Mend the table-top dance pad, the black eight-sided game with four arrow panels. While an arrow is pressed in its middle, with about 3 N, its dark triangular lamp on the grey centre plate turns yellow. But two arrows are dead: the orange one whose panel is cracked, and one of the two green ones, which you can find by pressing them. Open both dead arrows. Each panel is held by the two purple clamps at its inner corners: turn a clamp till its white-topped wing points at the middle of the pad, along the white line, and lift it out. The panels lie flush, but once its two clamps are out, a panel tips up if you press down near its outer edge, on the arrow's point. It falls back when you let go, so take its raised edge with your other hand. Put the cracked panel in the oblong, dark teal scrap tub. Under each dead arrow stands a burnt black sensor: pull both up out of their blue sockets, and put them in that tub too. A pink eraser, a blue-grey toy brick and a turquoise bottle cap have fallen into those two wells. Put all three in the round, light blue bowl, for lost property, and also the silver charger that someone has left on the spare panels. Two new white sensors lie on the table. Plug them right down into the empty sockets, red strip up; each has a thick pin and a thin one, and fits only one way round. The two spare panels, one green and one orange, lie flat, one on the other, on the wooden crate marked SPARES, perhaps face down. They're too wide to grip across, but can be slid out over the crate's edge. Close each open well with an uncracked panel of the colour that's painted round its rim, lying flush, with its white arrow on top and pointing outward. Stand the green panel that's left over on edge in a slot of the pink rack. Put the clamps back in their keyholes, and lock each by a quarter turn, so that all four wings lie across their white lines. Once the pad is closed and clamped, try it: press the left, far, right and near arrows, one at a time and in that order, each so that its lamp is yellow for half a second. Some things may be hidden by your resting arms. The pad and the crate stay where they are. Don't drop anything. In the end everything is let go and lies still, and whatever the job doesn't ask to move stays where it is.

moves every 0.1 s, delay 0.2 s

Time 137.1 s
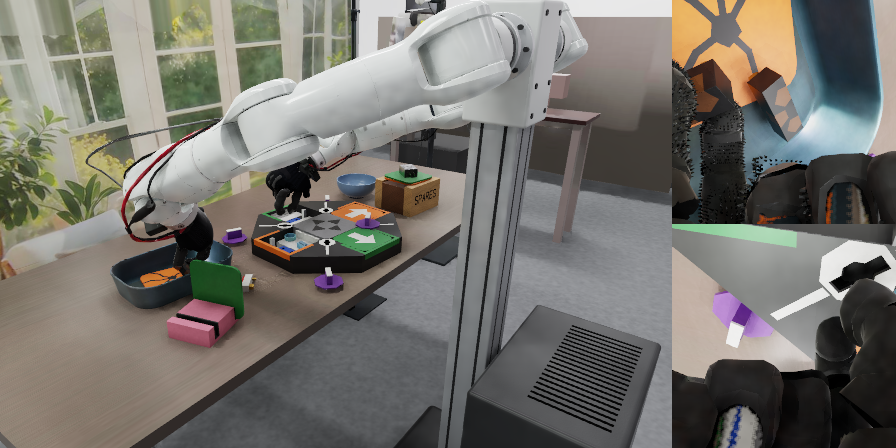C523 R468620550509597477594499534004e574553573 L419627491461591488530525592015e479539429

R496503493500497501500
R497501495
R498500498
hold
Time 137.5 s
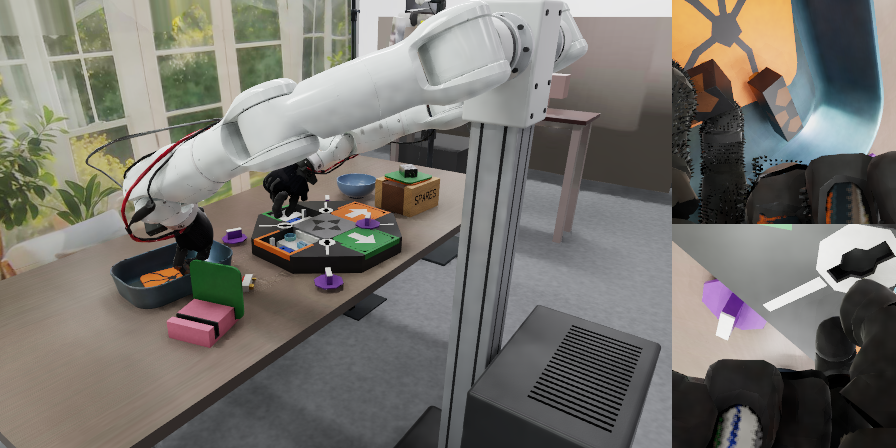C523 R466621548509597477593500537004e572553572 L419627491461591488530525592015e479539429

hold
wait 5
R503504490 L500500500500500501515
R507507480 L500500500500500501515
R510511475 L499500500500500500509
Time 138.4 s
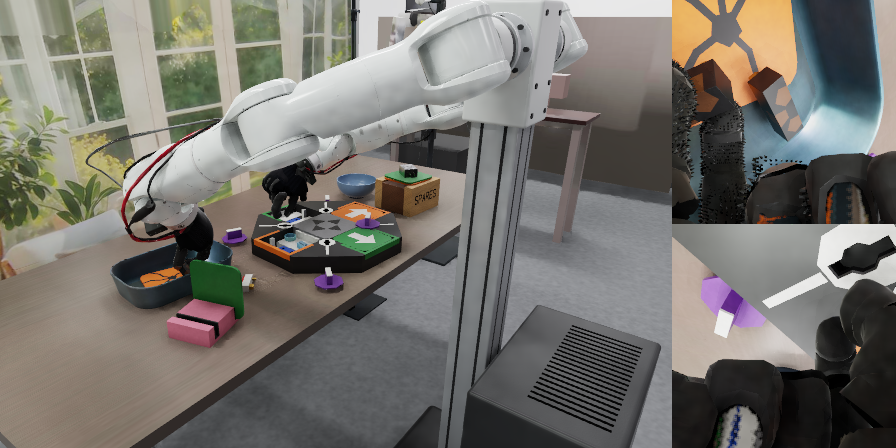C523 R466621548508597478593501537004e571553571 L419627491460591488530525592015e479539429

R510512476
R507514486 L500487500
R504516495 L500474501
R501517500 L498467501
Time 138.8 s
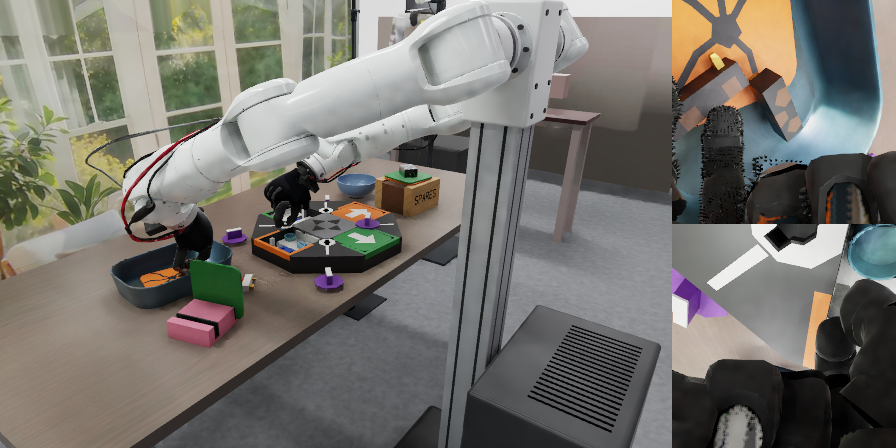C523 R468624539508597478593501537004e573556570 L419626491461591488530525592024e479538428

R501517499 L498467502
R501511498 L498480501
R501505499 L498492501
R500501494
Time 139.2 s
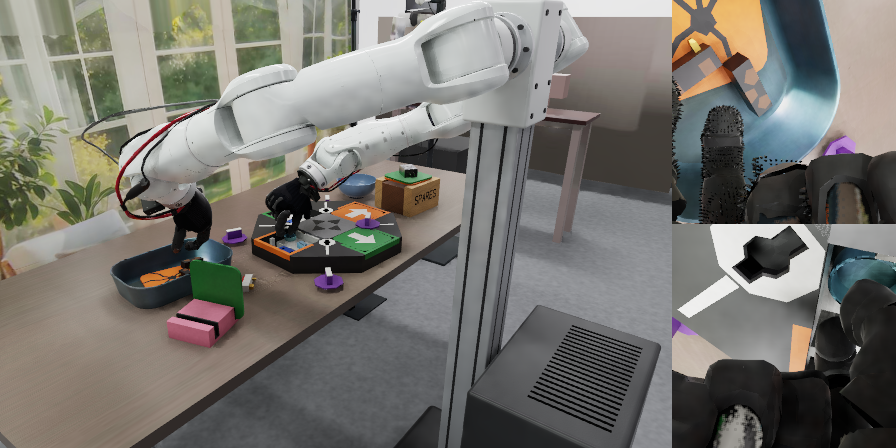C523 R469630539508597478593501537004e572557568 L419615491461591488531525592024e479533422

R499501489
R499500485
R499500484
R499500485
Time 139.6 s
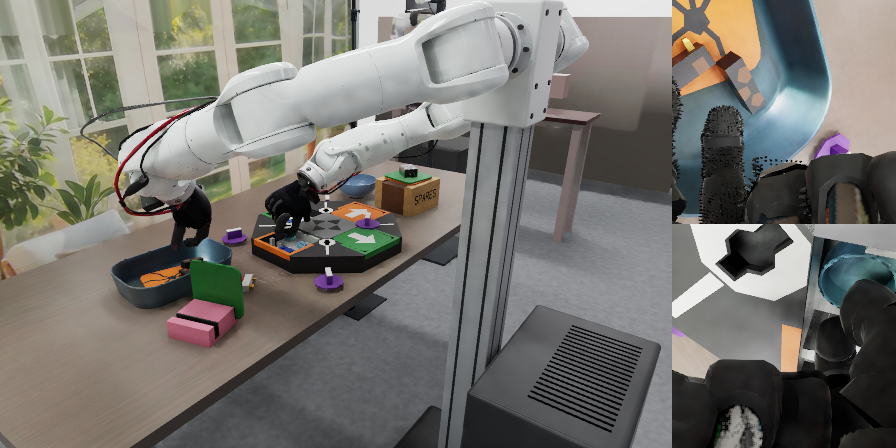C523 R469631537509597478593500537004e572558567 L419614491460591488531525592024e479532422

R499500485
R499500485
R499501485
R499501490
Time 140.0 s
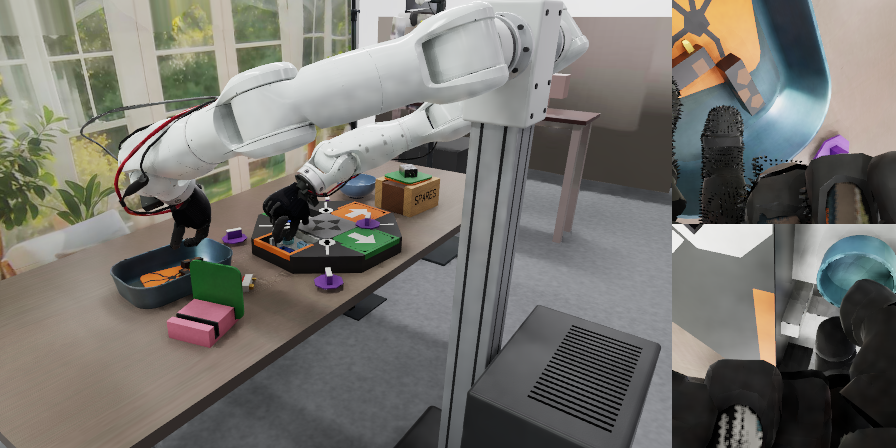C523 R468631532508597478593500537004e571559565 L419614491460591488530525592024e479532422

R500501495
R501496499
R501492500
R501491501
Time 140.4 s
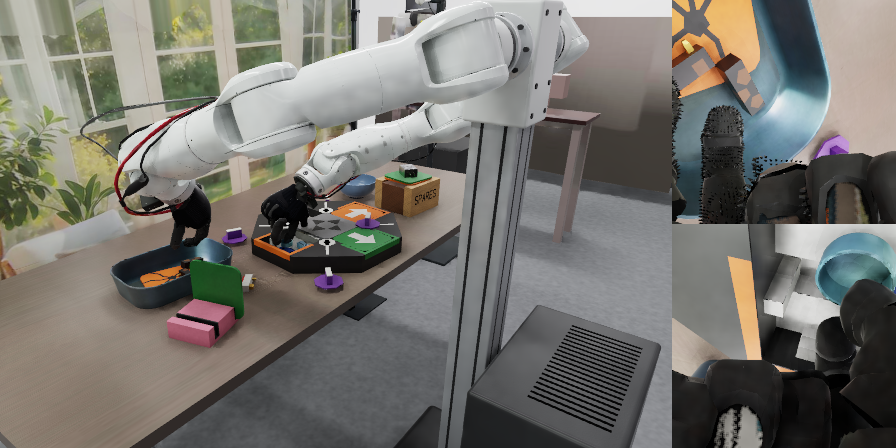C523 R468630528509597478593500538004e571559564 L419614491460591488530525592024e479532422

R500494502
R500494502
R500493502
R500492502
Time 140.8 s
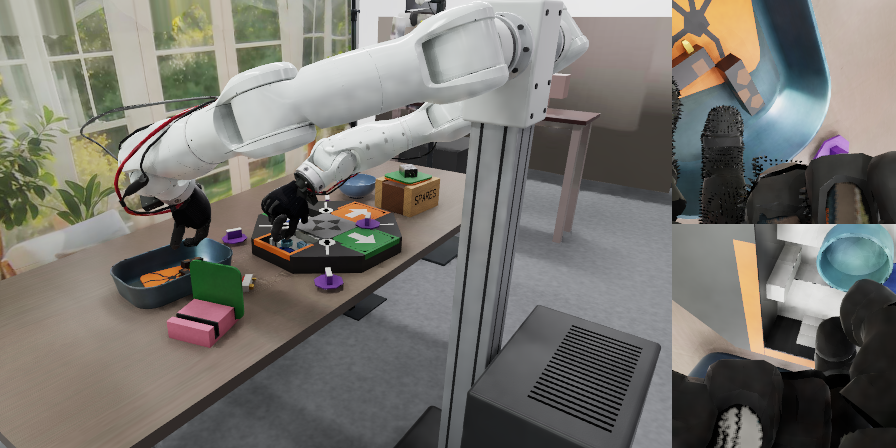C523 R468628528509597478593500538004e572559566 L419614491460591488530525592024e479532422

R500492502
R500494502
R500497502
hold
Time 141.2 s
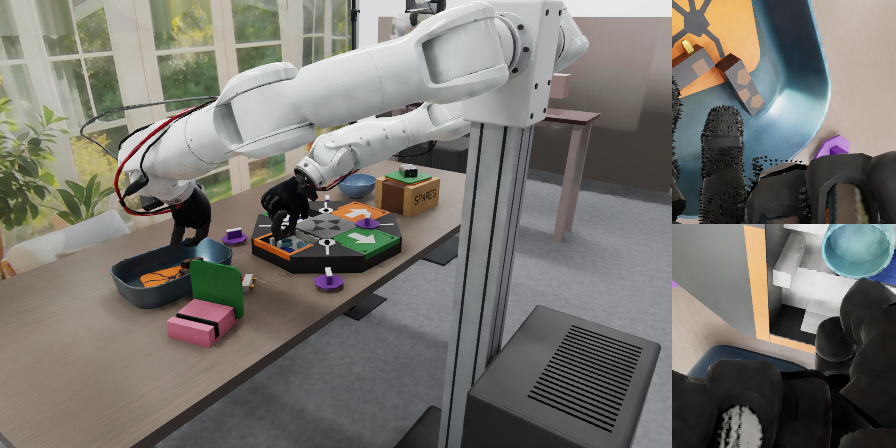C523 R468625528509597478593500538004e572558567 L419614491460591488530525592024e479532422

hold
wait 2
R503496507500500500535
R505493513500500500535
R505493515500500500517
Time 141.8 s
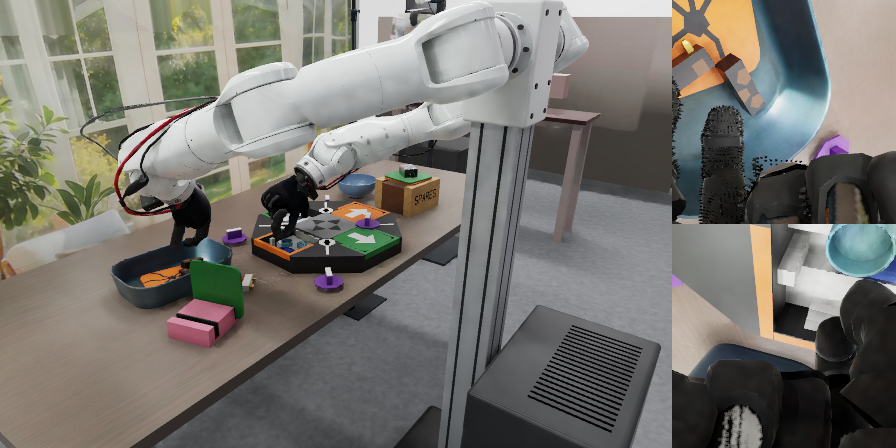C523 R468625529509597477593500538012e573558567 L419614491460591488530525592024e479532422

R503496509
R503498507
R503499507
R503499509
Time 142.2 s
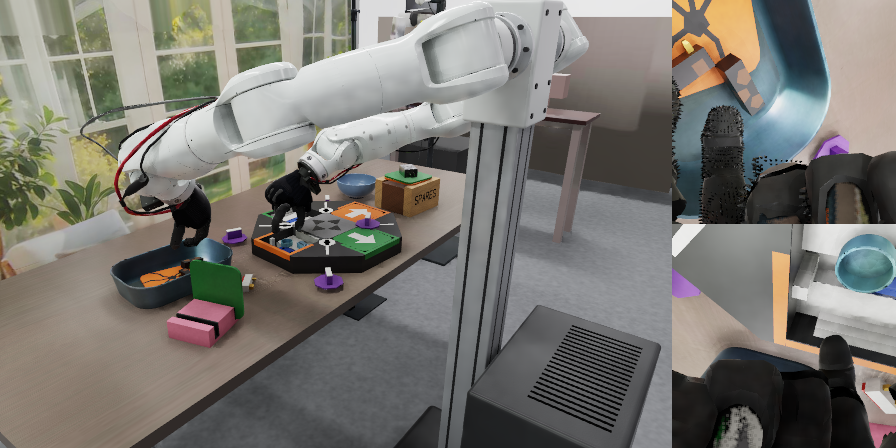C523 R470623533509597477593500538036e575557570 L419614491460591488530525592024e479532422

R503499508
R502499507
R502499507
R502499506
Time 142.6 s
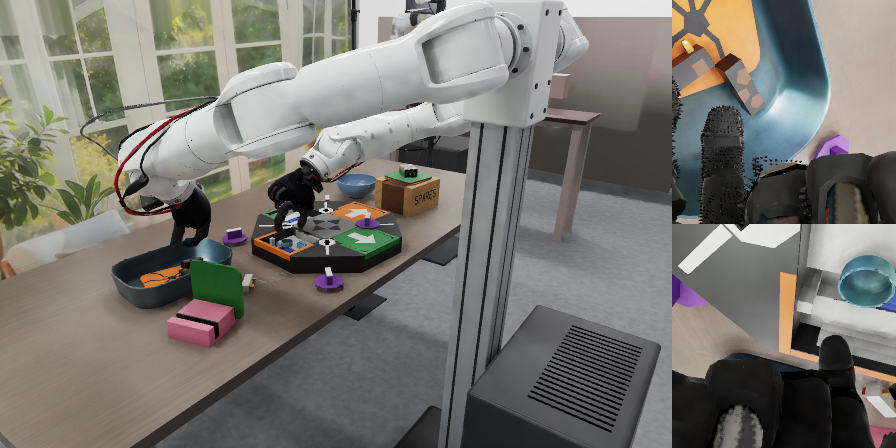C523 R471622536509597477593500538036e576557572 L419614491460591488530525592024e479532422

R501499503
hold
hold
hold
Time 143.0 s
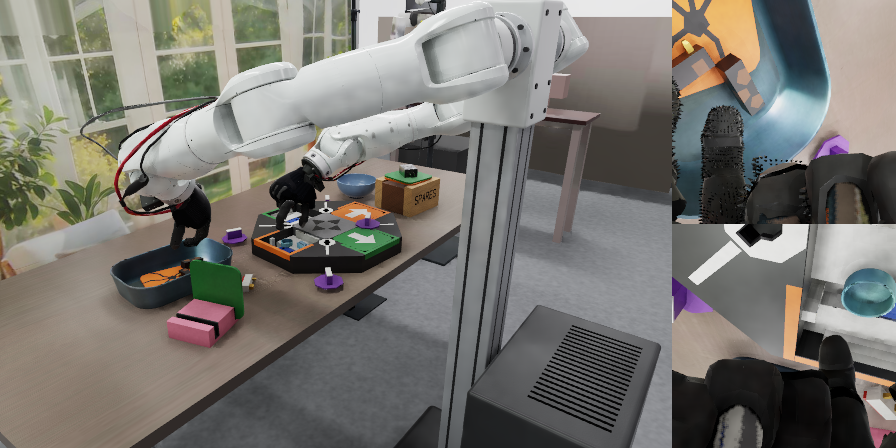C523 R472622538509597477593500538036e576556572 L419614491460591488530525592024e479532422

hold
R496503495500493500505
R492506490500486500505
R491509490501486499500
R491510491501489500500
R494507495501494500500
R498508498
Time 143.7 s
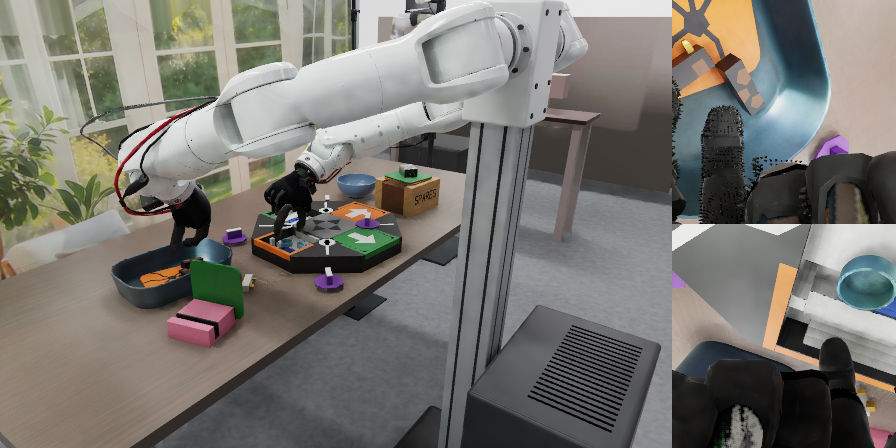C523 R470625535512597479585501553040e569554568 L419614491460591488530525592024e479532422

R500509499
R501511499
R501509498
R501508499
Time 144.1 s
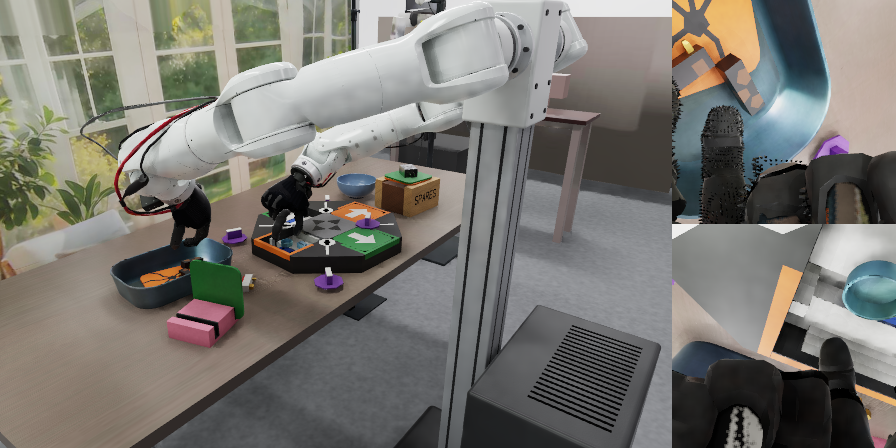C523 R468627534513597480583500556040e565553565 L419614491460591488530525592024e479532422

R501509499
R501510498
R501509498
R501505498
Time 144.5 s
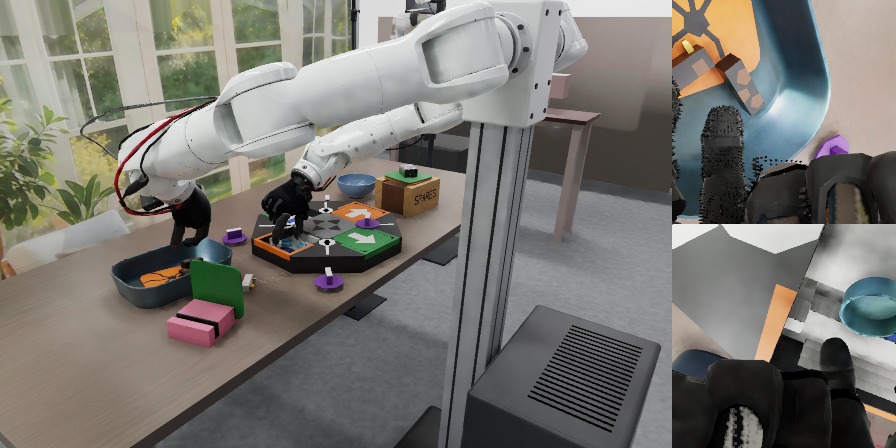C523 R468630534513597480583500556040e564553563 L419614491460591488530525592024e479532422

R501503498
R501502498
R501502498
R501502498
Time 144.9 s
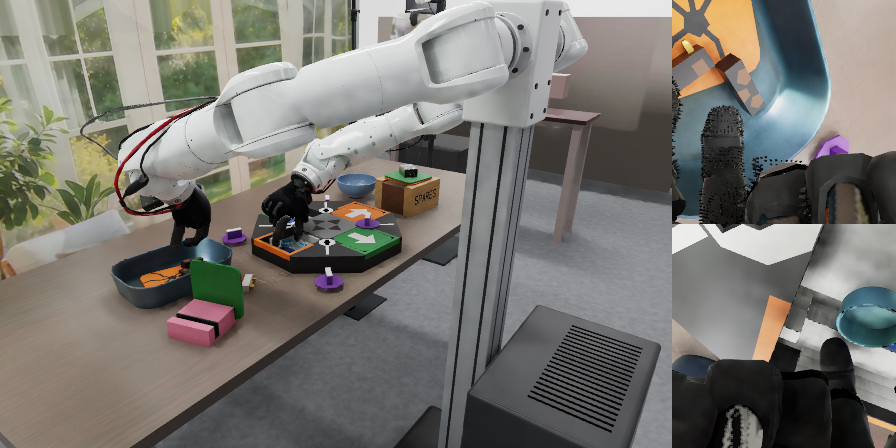C523 R469631534513597480583500556040e564554562 L419614491460591488530525592024e479532422

R501502498
R501502498
R501502498
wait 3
R500500500500500500460
R500500500500500500460
R500500500500500500478
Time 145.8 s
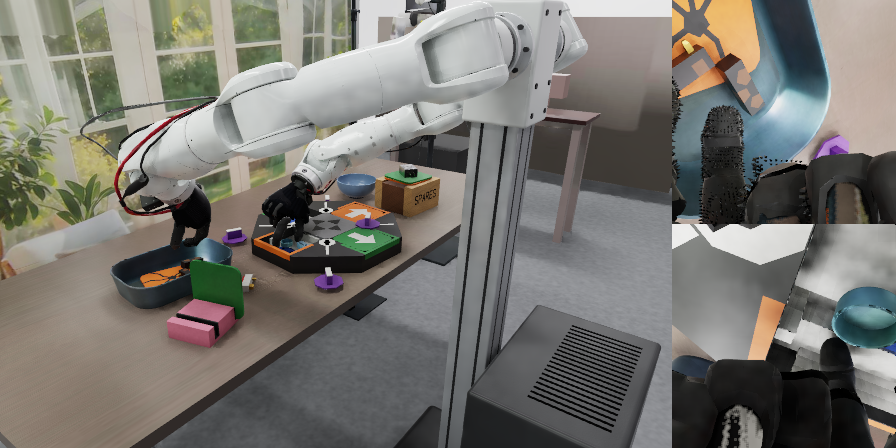C523 R469632534513597480583500556033e564554562 L419614491460591488530525592024e479532422

R500500500500500500478
R500500500500500500478
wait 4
R500491500
R500481500
R501470508500501501490
R504464516501502501490
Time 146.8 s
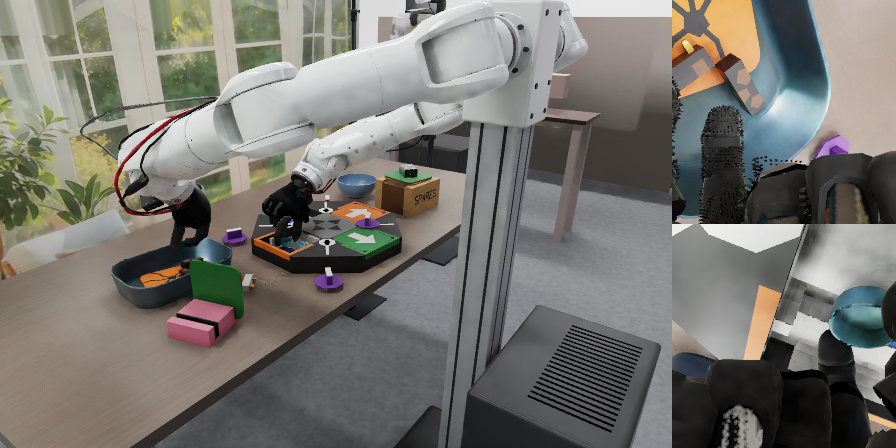C523 R469630533514597480583499556026e565553564 L419614491460591488530525592024e479532422

R509475527502505501490
R513488534502506501490
R516497538502507500490
R510499524501505500490
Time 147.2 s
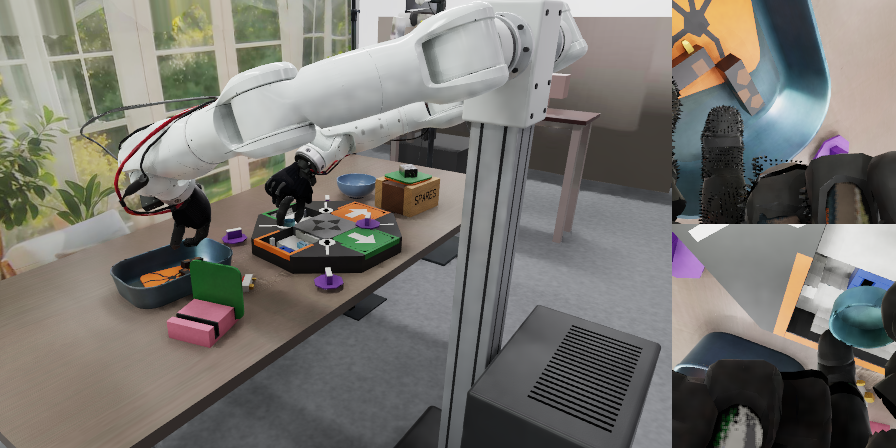C523 R471619539512597481585499553026e571552572 L419614491460591488530525592024e479532422

R510499524501504501490
R514499529502505501490
R517499538502507500490
R511499524501505500490
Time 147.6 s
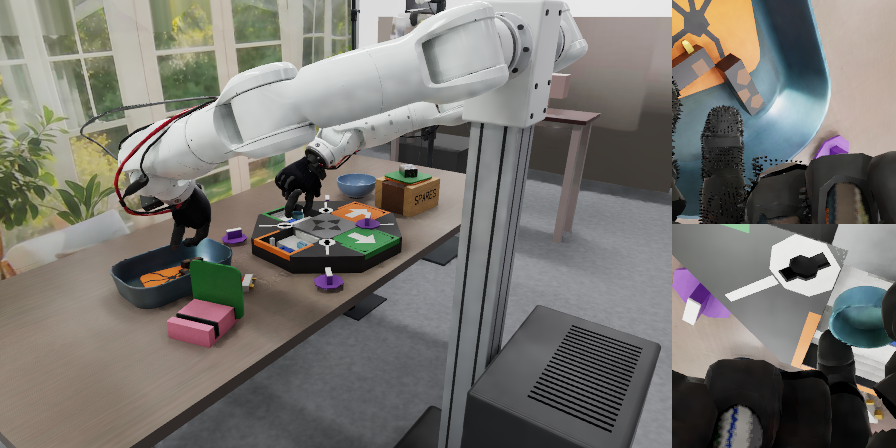C523 R476618550510598482588499547026e579551578 L419614491460591488530525592024e479532422

R510499524502505500490
R513499528502506501490
R516499537502507501490
R512500524501504500490
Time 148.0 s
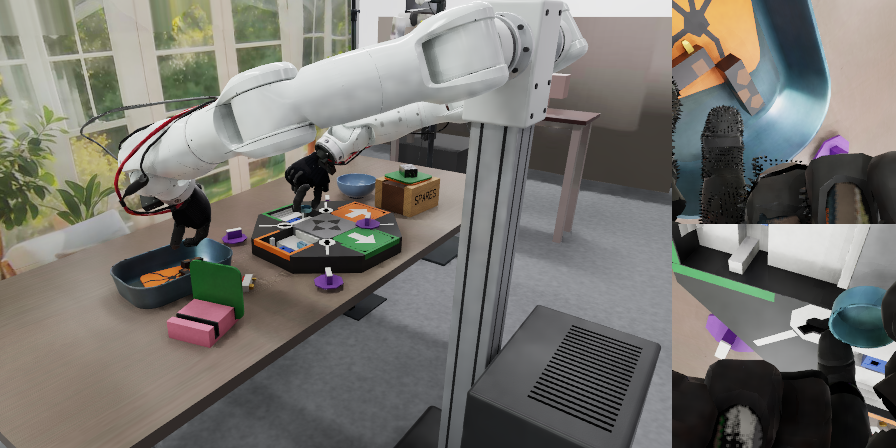C523 R480618560509598484592498540026e585550582 L419614491460591488530525592024e479532422

R511499524501504500490
R513498528502506500490
R516499537502508500490
R511499523501504501490
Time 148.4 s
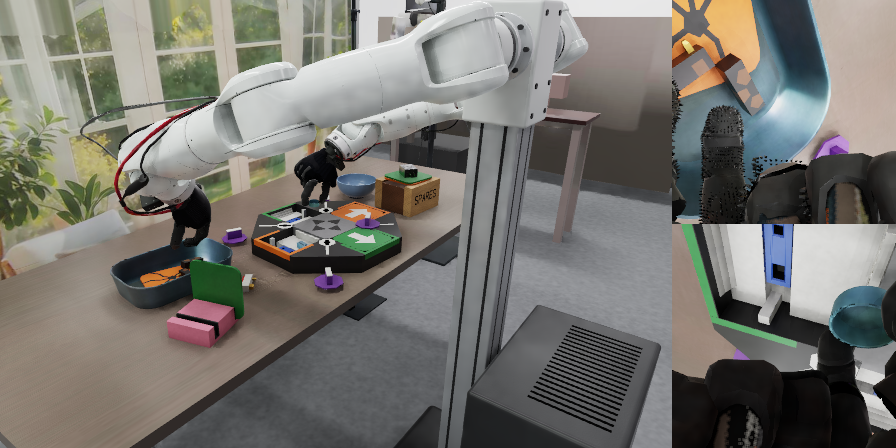C523 R485618571507599486594498534026e591549585 L419614491460591488530525592024e479532422

R511499524502504501490
R514498529502506500490
R517498537502507500490
R511499524501505500490
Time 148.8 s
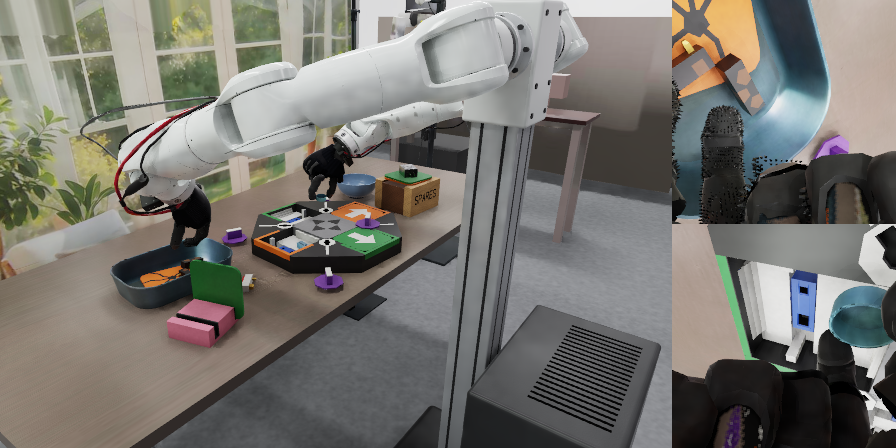C523 R490618581506599487596498527026e597548587 L419614491460591488530525592024e479532422

R511499524502505500490
R514499530502506501490
R517499537502507501490
R511500525502505500490
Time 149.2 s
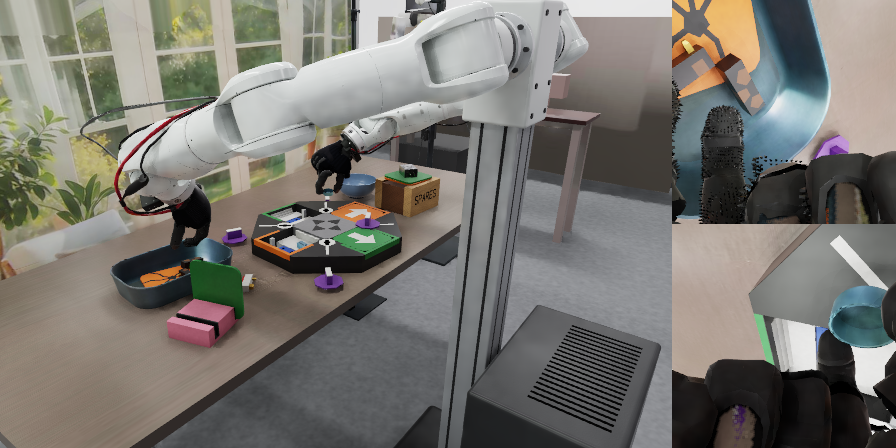C523 R495617591504599489598498520026e602546589 L419614491460591488530525592024e479532422

R511499525502505500490
R514498530502506500490
R518499538502507500490
R512499525501505500490
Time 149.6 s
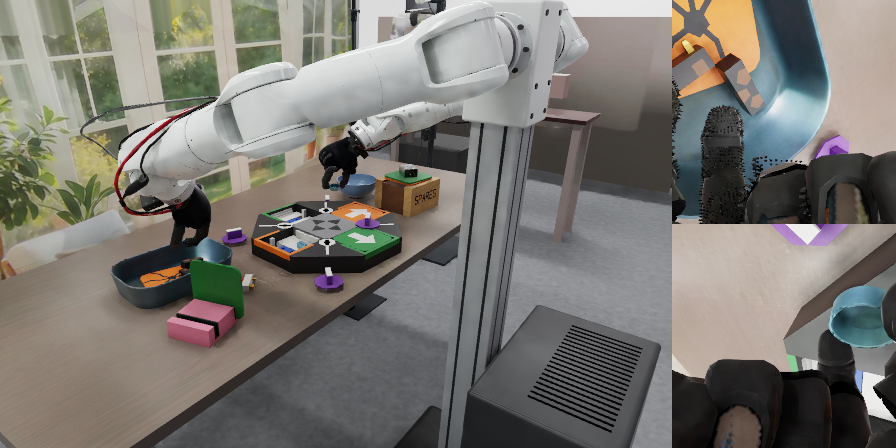C523 R499617601503600491599498513026e606545590 L419614491460591488530525592024e479532422

R512499524502505500490
R513499530502506501490
R517499538503507501490
R512499525502505500490
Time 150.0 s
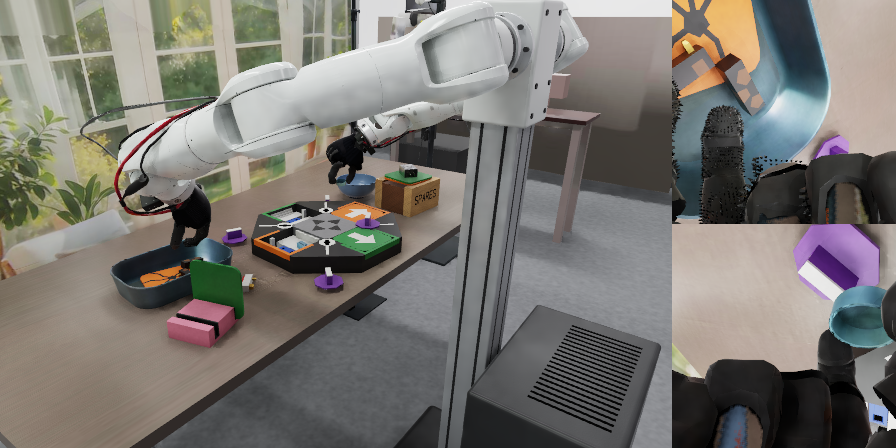C523 R504616612502600493600498506026e609544591 L419614491460591488530525592024e479532422

R512499524501505500490
R514498530502506500490
R518498538503507500490
R511497524502504501490
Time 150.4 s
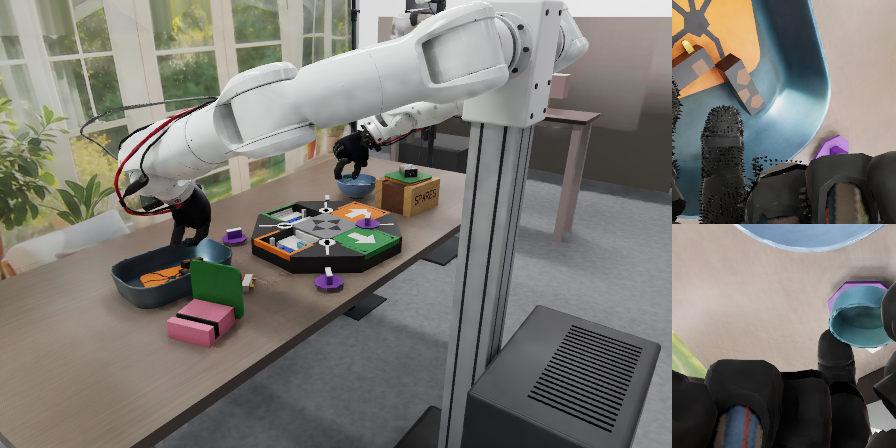C523 R508616621501600495600499500026e611543592 L419614491460591488530525592024e479532422

R511500525502505501490
R513502530502506501490
R515504533502507500490
R509511521501504500490
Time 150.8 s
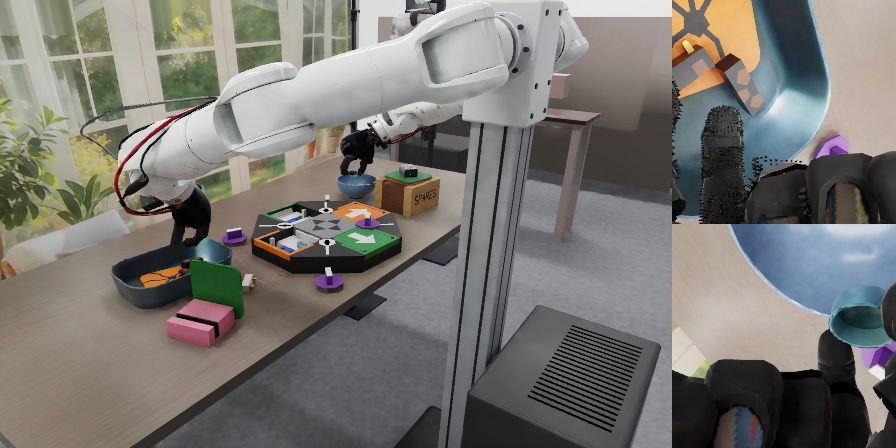C523 R513617633500600498600500492026e612542592 L419614491460591488530525592024e479532422

R503515510
R501517505
R502513503500501500490
R501511502
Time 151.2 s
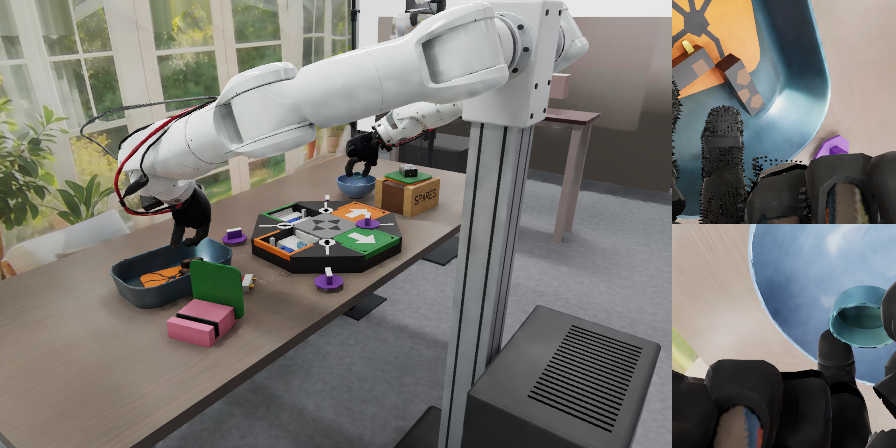C523 R517621640500600500599500487026e609543591 L419614491460591488530525592024e479532422

R500510501
R501510500
R501508500
R501508501
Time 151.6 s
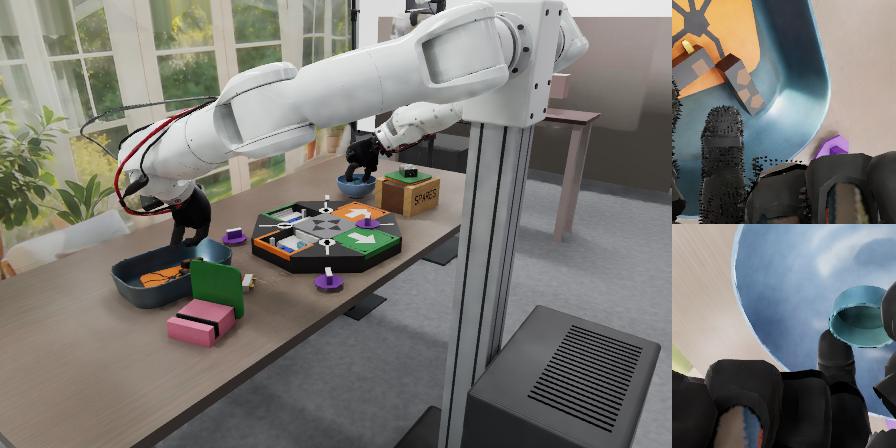C523 R517626641500600500599500486026e607545590 L419614491460591488530525592024e479532422

R500508501
R500507500
R501504500
hold
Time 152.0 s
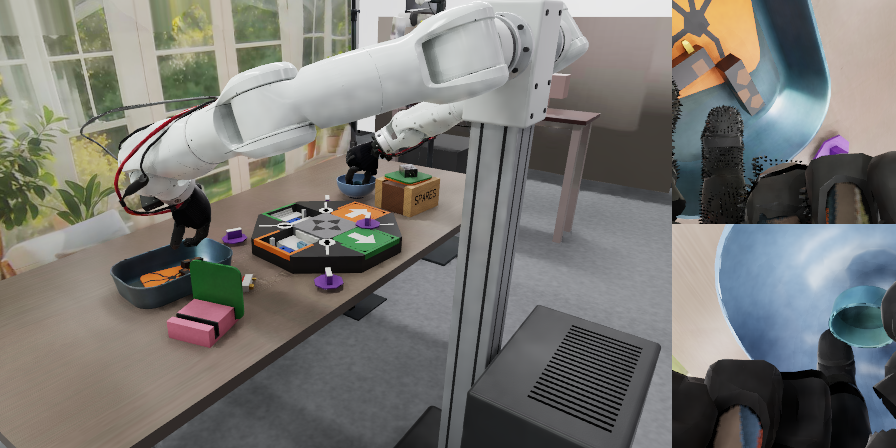C523 R517629641500600500599500486026e605546590 L419614491460591488530525592024e479532422

hold
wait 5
R500500500500500500522
R500500500500500500522
R500500500500500500515
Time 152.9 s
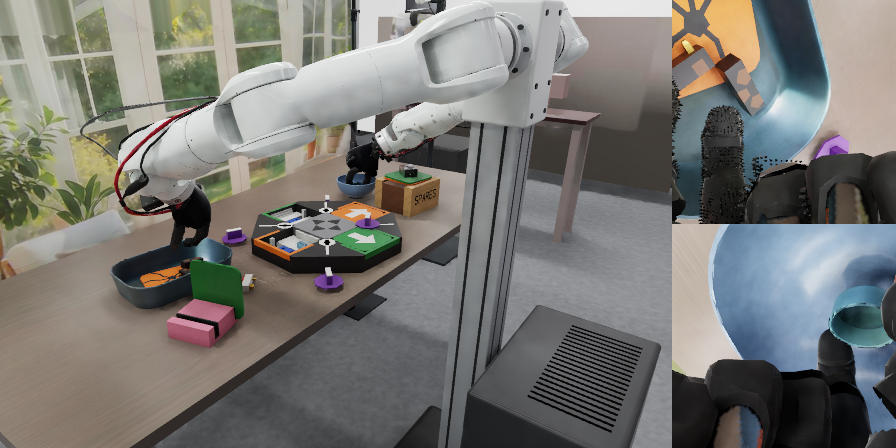C523 R517629641500600500599500486026e604547589 L419614491460591488530525592024e479532422

hold
hold
hold
hold
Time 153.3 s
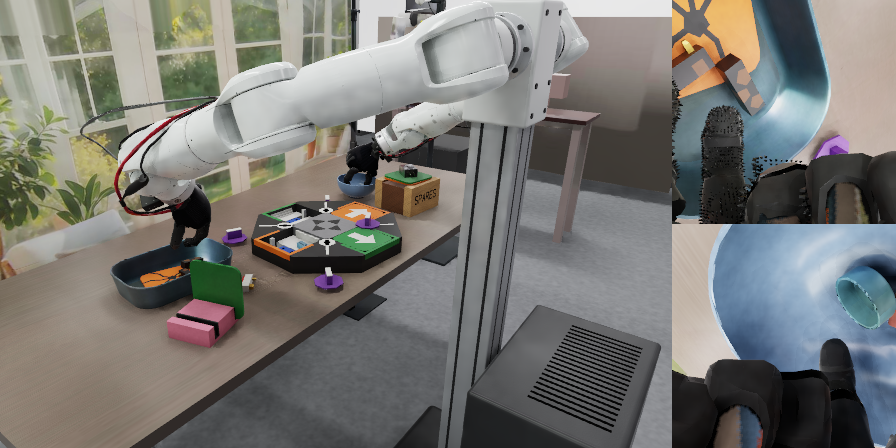C523 R517629641500600500599500486041e605547589 L419614491460591488530525592024e479532422

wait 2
R500488500
R500475500
R495465492500498500500
R491462483500496499500
R487474473499494498500
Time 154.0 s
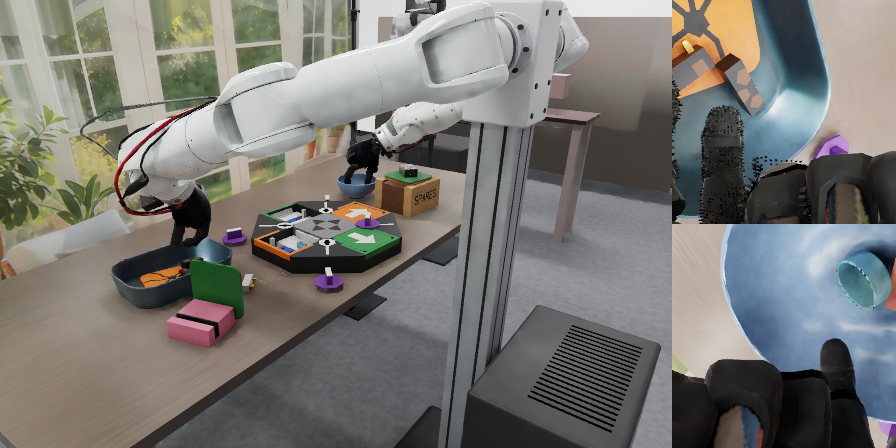C523 R517624640501600499599498487042e608545591 L419614491460591488530525592024e479532422

R486487470499494498500
R485495467499493497500
R490497478499495498500
R488497477499495499500
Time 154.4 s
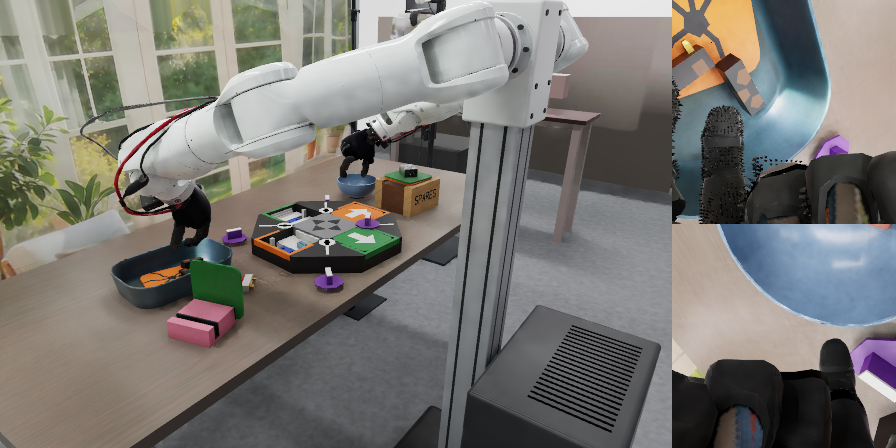C523 R513617629506600498600494494042e612542592 L419614491460591488530525592024e479532422

R487497471499494498500
R484496463498493497500
R488496476499496498500
R488496476499495499500
